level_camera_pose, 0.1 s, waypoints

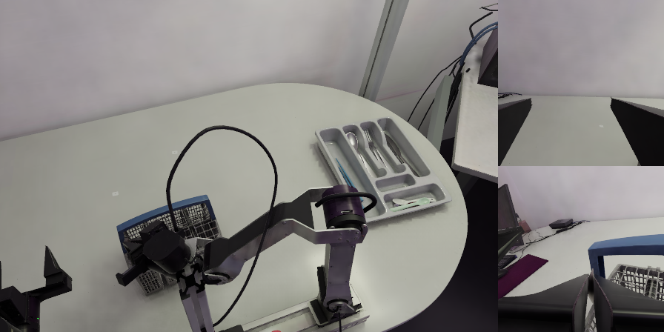R -258 683 381, -82 33 46, 55 26 80, 5. L -434 634 322, -34 -1 94, 94 -3 34, 89. Camera 867, 0 75 66, 100 0 0
R436671345418533546555526580005 L392659330466499594594497534089

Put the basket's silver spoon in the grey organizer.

R433656340416530546553525581000
